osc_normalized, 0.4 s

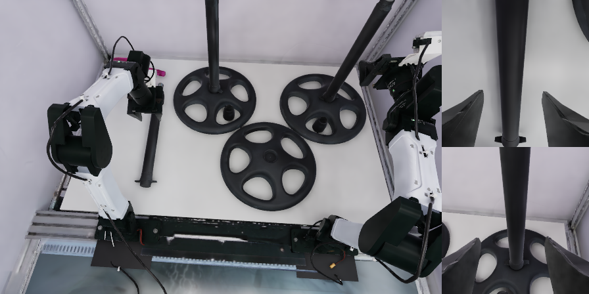R 423 -383 343, 99 14 2, 14 -99 0, 72. L 378 288 92, 25 1 -97, 6 -100 0, 65. Camera -107 9 825, 46 2 -89, 6 -100 0

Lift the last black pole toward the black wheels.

[0.000, 0.000, 0.000, 0.000, 0.000, 0.000, -0.62, 0.001, 0.001, -0.003, -0.001, 0.013, -0.004, -0.45]
